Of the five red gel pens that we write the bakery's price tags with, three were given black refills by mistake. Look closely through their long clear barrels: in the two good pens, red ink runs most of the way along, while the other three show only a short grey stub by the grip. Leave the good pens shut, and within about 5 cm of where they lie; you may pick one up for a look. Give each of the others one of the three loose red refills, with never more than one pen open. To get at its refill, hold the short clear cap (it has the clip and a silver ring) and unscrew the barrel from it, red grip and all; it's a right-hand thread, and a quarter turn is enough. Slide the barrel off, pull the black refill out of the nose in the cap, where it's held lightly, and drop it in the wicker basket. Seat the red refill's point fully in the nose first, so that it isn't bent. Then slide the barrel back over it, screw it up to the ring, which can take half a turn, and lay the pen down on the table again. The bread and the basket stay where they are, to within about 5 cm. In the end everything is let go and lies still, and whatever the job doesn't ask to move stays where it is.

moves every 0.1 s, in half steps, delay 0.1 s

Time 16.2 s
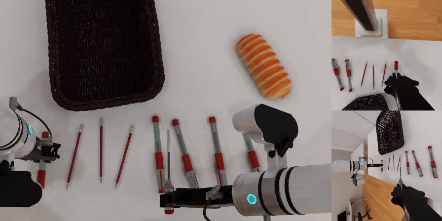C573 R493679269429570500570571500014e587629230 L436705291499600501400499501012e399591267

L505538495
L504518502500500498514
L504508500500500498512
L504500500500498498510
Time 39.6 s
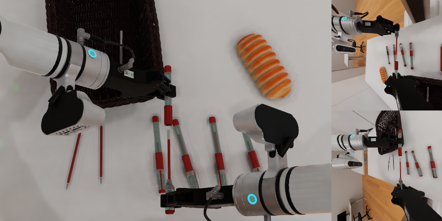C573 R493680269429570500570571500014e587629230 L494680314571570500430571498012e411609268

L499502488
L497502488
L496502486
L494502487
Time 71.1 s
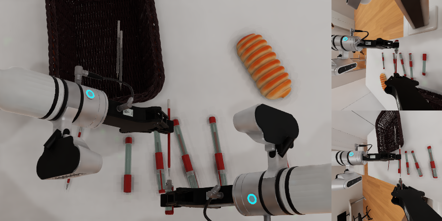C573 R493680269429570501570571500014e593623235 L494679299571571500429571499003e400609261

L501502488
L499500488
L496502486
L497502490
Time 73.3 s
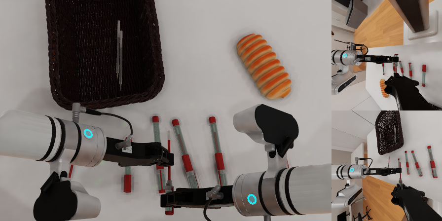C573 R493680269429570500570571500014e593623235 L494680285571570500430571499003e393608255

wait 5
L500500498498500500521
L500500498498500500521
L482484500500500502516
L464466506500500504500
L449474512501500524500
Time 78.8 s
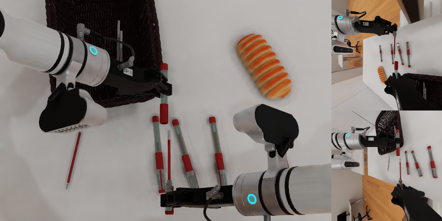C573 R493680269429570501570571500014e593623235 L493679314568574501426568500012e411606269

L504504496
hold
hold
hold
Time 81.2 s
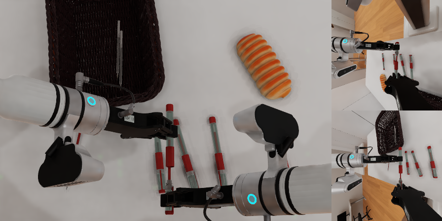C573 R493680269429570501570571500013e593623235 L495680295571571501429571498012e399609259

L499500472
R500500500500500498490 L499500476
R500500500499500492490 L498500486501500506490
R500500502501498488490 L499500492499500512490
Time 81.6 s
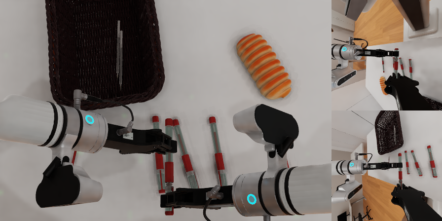C573 R493680269430571500571570498013e592623236 L494680290570571501429570498012e396608257

R500500502502498482490 L500500496502504518490
R500502504503498477490 L502500498503504522490
R500500504504498485490 L502498498502504514490
L502496498503504506490
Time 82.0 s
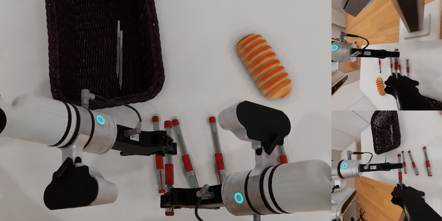C573 R493680269439579500579561499013e590621243 L494680290562579502421562498012e398603262

L500500496
L500500496e502508498
L500500496
L501502494
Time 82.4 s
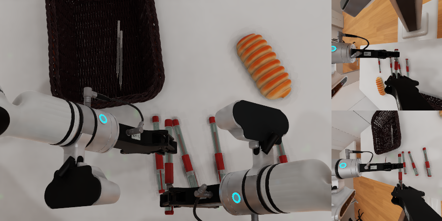C573 R493680269440580500580560499013e589621244 L494680290560580502420560499012e399602263

L502502496
hold
hold
hold
hold
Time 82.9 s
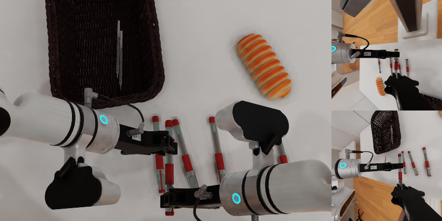C573 R493680269440580500580560499013e589621244 L494680290560580502420560499012e399602263

R500500502501500492490 L500500498499500508490
R500500502500500482490 L498502500498500516490
R500500500501496478490 L500500500501504522490
R502502502503496477490 L500500500501504522490
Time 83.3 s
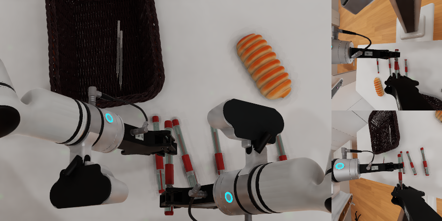C573 R493680269446584500584554498013e585620249 L494680290554584501416554497012e402600266

R502502500501498478490 L502498502503504522490
R502502500501498478490 L500500502503504522490
R502502500502498482490 L502498500502504520490
R502500500500498484490 L502498500502502516490
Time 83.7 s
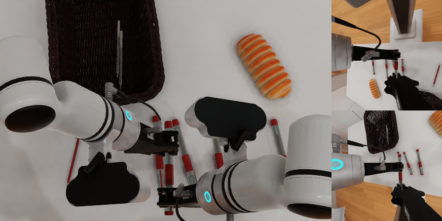C573 R493680269460592500592540499013e578617258 L494680290541591500409541498012e410595273

R500500502500498498490 L502498500500502500490
R500500502501498512490 L502498500500502486490
R500498502499502528490 L502498500499498472490
R500498502498504536490 L502498500500498464490
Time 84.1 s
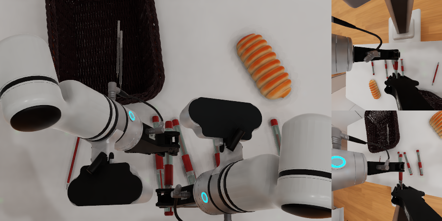C573 R493680269458591500591542502013e578617257 L494680289543590500410543501012e409596272

R500498502497506541490 L502498500499494460490
R500498500497504541490 L500498500497494458490
R500496502497506543490 L500498500497494458490
R500496502497506543490 L500500500495494458490
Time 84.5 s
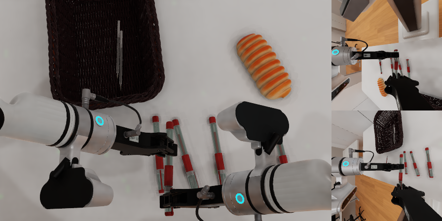C573 R493680269434575500575566503013e591622240 L494679289566575501425566502012e397606260

R500498500495508541490 L500500500495494458490
R500498500493506541490 L500502500495494458490
R500498498493506539490 L500502498495494460490
R500496500493506539490 L498502498494496462490
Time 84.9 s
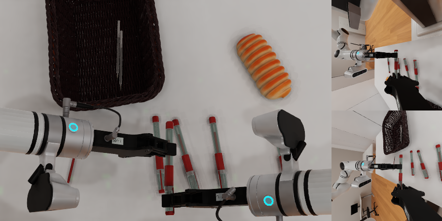C573 R493679269415553500553585503013e592626226 L495679289585552501448585502012e396620247

R498498500494504531490 L498502498495496472490
R498498502493504523490 L500504502496496480490
R500498500495502511490 L500502500499498488490
hold
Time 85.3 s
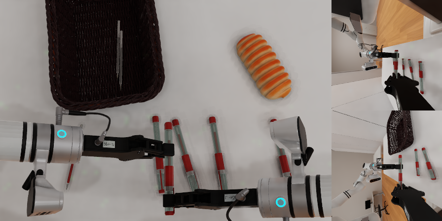C573 R492679269407537500537593500013e588631222 L495679289593536502464593499012e401627242

hold
hold
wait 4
L498500502500500502514
L498500502500500502512
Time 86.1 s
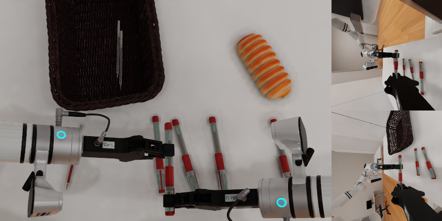C573 R493679269407536500536593499013e587631222 L495679289594535502465594498012e402628242

L498500502500500500510
L496504502
hold
hold
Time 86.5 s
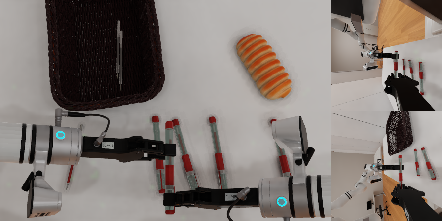C573 R493679269407536501536593499013e587631222 L495679289594535501465594498023e401628242

hold
L474492501
L446484500500500502500
R519508504502498486490 L407484501500500504500
R537516510505494471490 L387484499499502506500
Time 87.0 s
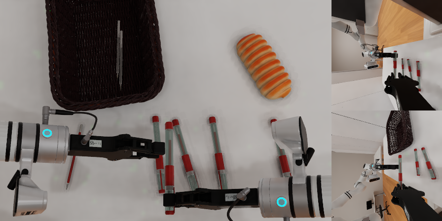C573 R493679269407537500537593498013e589630223 L488676289594535501465594499023e399626241

R565528521510488450490 L402492502499500506500
R581536525512484434490 L430496500
R590536532516482430490 L466498498
R592534531516482430490 L486500500
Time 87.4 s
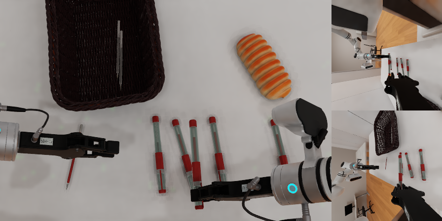C573 R507686272427569496569573504013e596620233 L472675289593538500462593499023e393621241

R592536529514480430490
R590536530514480430490
R586550532512482432490
R584566530512480432490e427488581
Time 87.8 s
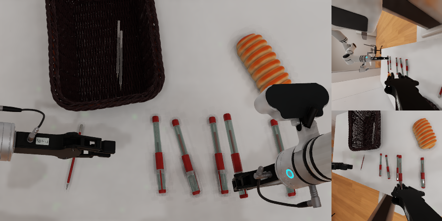C573 R526694277471596497594530517013e594609251 L471675289593538501462593499023e393620241

R555576520509486453490
R526576513505490475490
R509556505501498490490
R500534502
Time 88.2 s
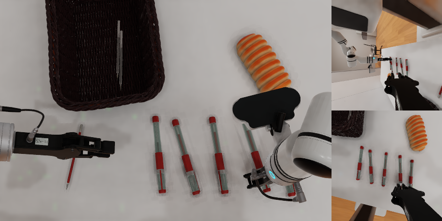C573 R537709281500600500597500525013e583610260 L471675289593538501462593499023e393620241

R496514502500498502514
R500506500500498500513
R498500500500500500511
R500500500
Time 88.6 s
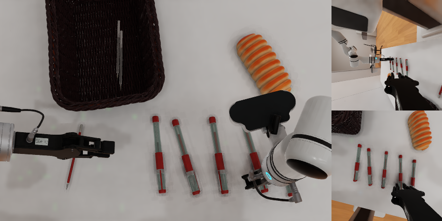C573 R537712281500600500597500526024e582612259 L471675289593538501462593499023e393620241

hold
hold
R494478501
R490454501
R448450504502504500500
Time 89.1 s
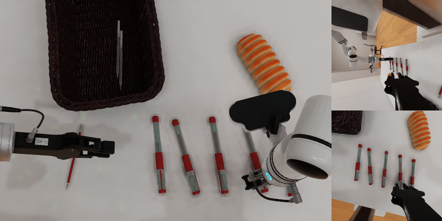C573 R536709280500600499597500525025e581611261 L471675289593538501462593499023e393620241

R410458503502510500500
R369476499500508502500
R361494498500510502500
R359502497500510502500
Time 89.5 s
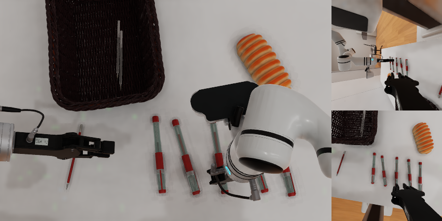C573 R518703281500600500598500517025e568611267 L471675289593538501462593499023e393620241

R365504496500510500500
R395502496500508500500
R423502495500504500500
R464502498
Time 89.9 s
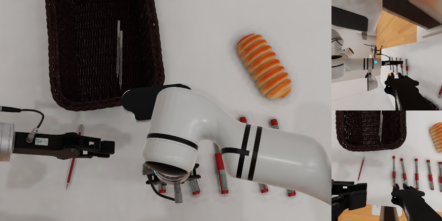C573 R495703281500600500599500511025e546612269 L471675289593538501462593499023e393620241

R486500498e489488505
Re501488506
R500498504
hold
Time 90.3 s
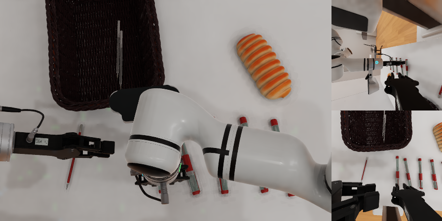C573 R491703280500600500599500510025e541611269 L471675289593538501462593499023e393620241

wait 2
R498518500
R498536498
R500542496
R500540496
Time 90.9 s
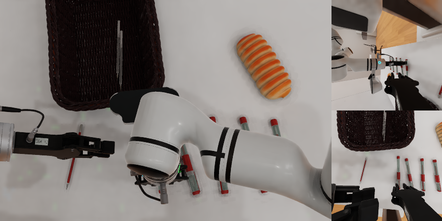C573 R491707281500600500599500510025e540612268 L471675289593538501462593499023e393620241

R500528496500500500495e494498501
R502516496500500500495e495490507
R500504502500498500477
R500502504500500500480
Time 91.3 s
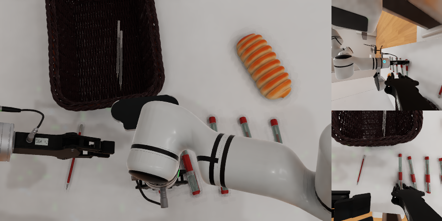C573 R491712280500600500599500510017e539612267 L471675289593538501462593499023e393620241

R500500502500500500488
R500500500500500500488
R500500500500500500488
hold
R500470498500500504490 L506500499
R500440498499500508490 L512502501
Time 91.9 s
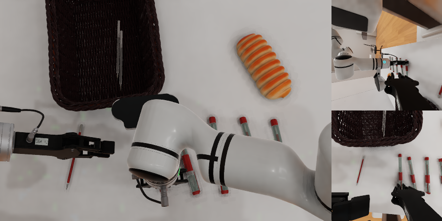C573 R491711280500600500599500510013e541612268 L471674289593538501462593499023e393620241

R503416492498502530490 L524502501
R506406485498506551490 L532502498
R516422480498508565490 L542502497500502500500
R514442478497508573490 L546504499
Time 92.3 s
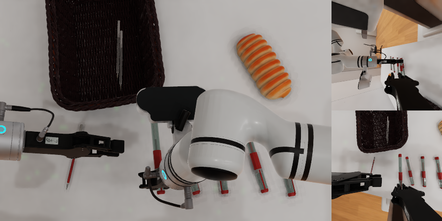C573 R490697278479598499597521510013e559609270 L474674289593538501462593499023e393621241

R519458476493510573490 L546502499
R515460476493514575490 L542500499502502500500
R516462478490516572490 L536502498
R516468480488516566490e525554368 L532500500
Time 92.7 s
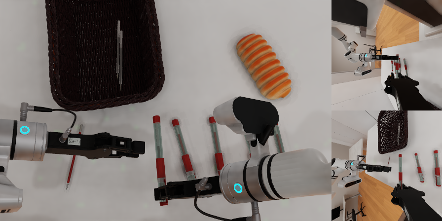C573 R491685272427568498568573509013e592617245 L483675289592538500462592499023e395623241

R507478489489512542490e501540419 L520500500
R503484490489510529490 L516500500
R499478490498504530490 L516502498
R503492492494504519490 L512500499
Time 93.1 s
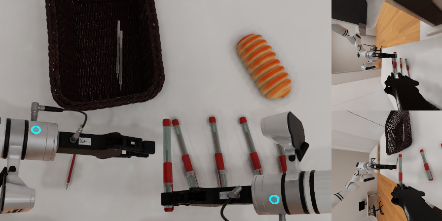C573 R492680269410543500543590502013e594624228 L487676289592538500462592500023e396624241

R500496498497502506490 L506500499
hold
hold
hold
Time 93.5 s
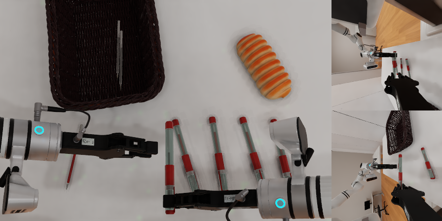C573 R493679269408538500538592500013e592626225 L487675289592538500462592500023e397624241

hold
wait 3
L516506500
L532512500
L538514500
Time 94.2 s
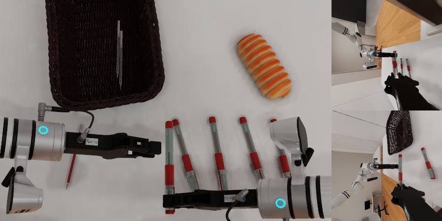C573 R492679269408538500538592500013e592626225 L490677289592538500462592500023e398625242

L536514502
L522508501500502500477
L508502499500502500477
L500500500502500500488
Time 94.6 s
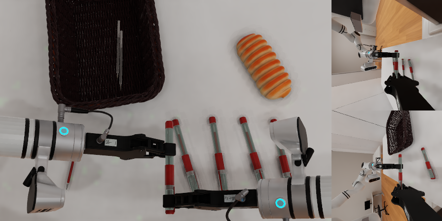C573 R493679269408538500538592500013e592626225 L495679289592538500462592500012e401626243

L500500500502500500489
L500500500500500500489
L500500500500500500489
hold
R500502500499500492490 L500500500501500506490
R500502500500500486490 L498500500500500514490
